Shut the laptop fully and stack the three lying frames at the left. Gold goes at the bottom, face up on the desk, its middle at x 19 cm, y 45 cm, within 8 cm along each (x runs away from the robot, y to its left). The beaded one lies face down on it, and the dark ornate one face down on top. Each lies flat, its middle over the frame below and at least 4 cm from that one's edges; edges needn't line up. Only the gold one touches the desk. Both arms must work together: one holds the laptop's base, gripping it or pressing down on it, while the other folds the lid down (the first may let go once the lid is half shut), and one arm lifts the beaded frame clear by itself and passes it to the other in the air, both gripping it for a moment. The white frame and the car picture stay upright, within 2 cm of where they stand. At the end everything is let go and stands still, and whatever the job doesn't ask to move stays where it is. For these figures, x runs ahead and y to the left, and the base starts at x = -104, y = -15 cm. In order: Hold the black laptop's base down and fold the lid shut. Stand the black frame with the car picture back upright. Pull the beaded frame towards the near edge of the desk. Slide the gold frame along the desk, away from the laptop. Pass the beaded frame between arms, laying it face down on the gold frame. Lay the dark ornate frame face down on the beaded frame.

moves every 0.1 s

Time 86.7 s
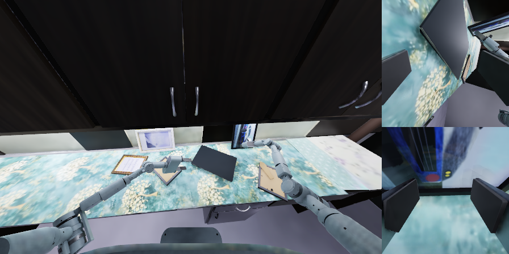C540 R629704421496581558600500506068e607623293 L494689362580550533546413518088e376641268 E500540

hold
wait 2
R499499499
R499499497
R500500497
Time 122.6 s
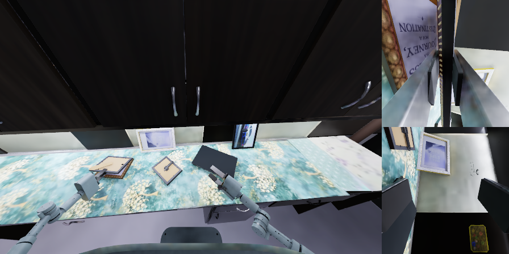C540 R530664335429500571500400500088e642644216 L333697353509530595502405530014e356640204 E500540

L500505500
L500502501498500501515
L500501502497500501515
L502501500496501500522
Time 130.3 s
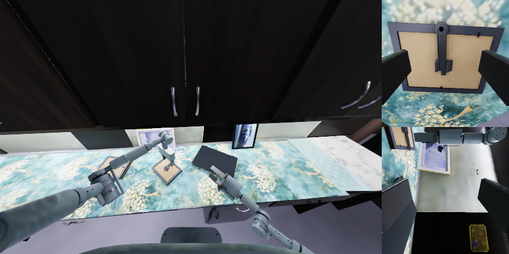C540 R530664335429500571500400500088e642644216 L452696371499600500578501438082e399617301 E500540

L499512502500501500483
L498514502500500500494
L499508501
L500508500500500500481
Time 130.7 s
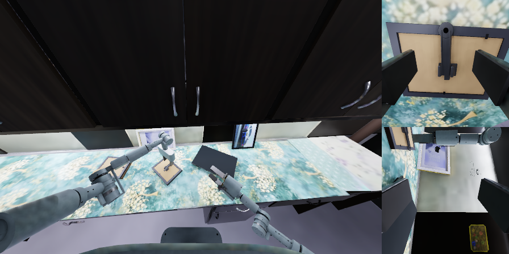C540 R530664335429500571500400500088e642644216 L451700372499600501578501438065e400617301 E500540

L500512501500501500481
L499514501499500500494
L499508501
L499508501500500500486
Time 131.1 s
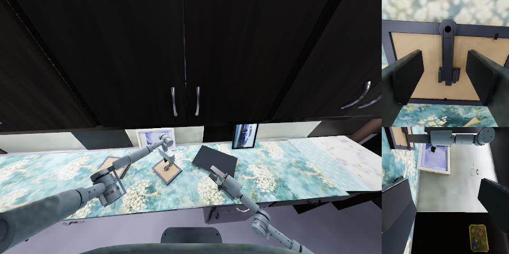C540 R530664335429500571500400500088e642644216 L451705372499600500578501437050e402617301 E500540

L500512501500500500486
L500514500500500500495
L500508499e504505496
L500505499500500500494
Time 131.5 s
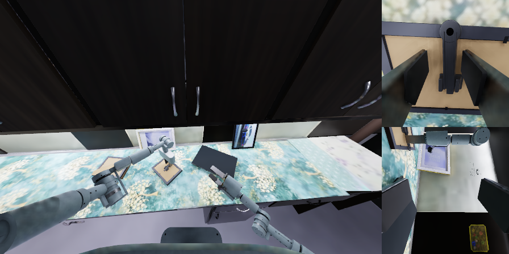C540 R530664335429500571500400500088e642644216 L451709373499600500578501437039e403618301 E500540

L501506500500500500494
L501504500500500500492
L500502500500500500493
L500501500500500500467
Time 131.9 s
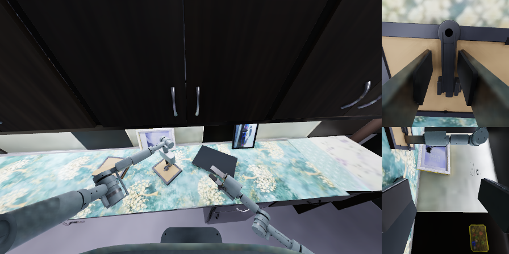C540 R530664335429500571500400500088e642644216 L451710373499600500578501437024e404618300 E500540

L500501500500500500469
L500500500500501500484
L500500499500500500485
L500500500500500500485
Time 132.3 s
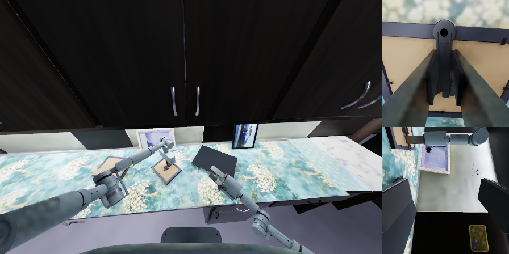C540 R530664335429500571500400500088e642644216 L451710373500600500578501437016e404618300 E500540

L500497500
L500494500
L499491500
L500487500
L500489501
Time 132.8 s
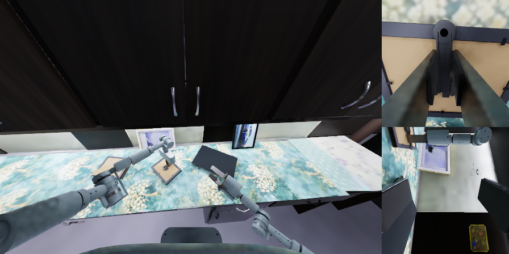C540 R530664335429500571500400500088e642644216 L451707372499600500578500437016e403618300 E500540

L500489501
L500487500
L500489501
L500488501
